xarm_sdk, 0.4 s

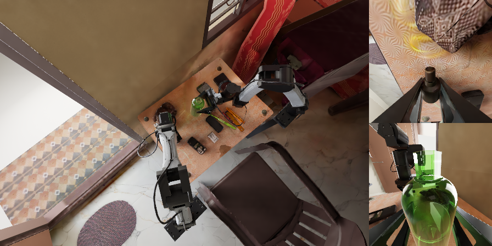R 360 -6 96, 39 92 3, 92 -39 -1, 65. L 319 212 16, -2 1 -100, -15 -99 -1, 30. Camera 161 262 958, 19 -18 -96, -67 -74 0
right.set_servo_cartesian([359.8, -6.1, 96.1, -23.3, -88.1, -89.7])
right.set_gripper_position(562)
left.set_servo_cartesian([319.3, 211.6, 16.1, -179.5, 1.1, -8.8])
left.set_gripper_position(263)

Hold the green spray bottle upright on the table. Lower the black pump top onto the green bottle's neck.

right.set_servo_cartesian([357.2, -10.5, 96.0, -13.4, -88.3, -99.6])
right.set_gripper_position(210)
left.set_servo_cartesian([323.7, 200.9, 78.9, -180.8, -5.0, -10.5])
left.set_gripper_position(0)
